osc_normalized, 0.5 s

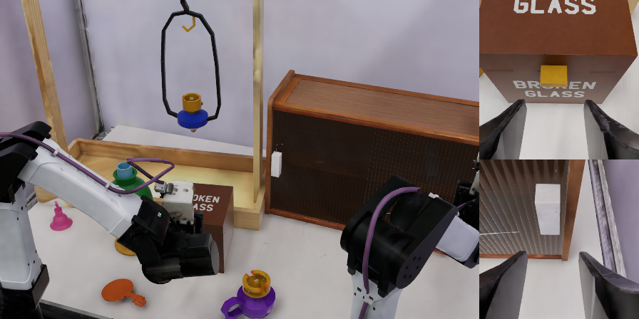R 415 -479 177, 97 -5 -25, -5 -100 1, 42. L 214 62 139, 95 16 -27, 17 -98 1, 45. Camera -545 -301 884, 79 26 -55, 31 -95 0

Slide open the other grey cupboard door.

[0.148, -0.002, -0.038, 0.013, -0.003, -0.010, 0.02, 0.000, 0.000, 0.000, 0.000, 0.000, 0.000, -0.06]
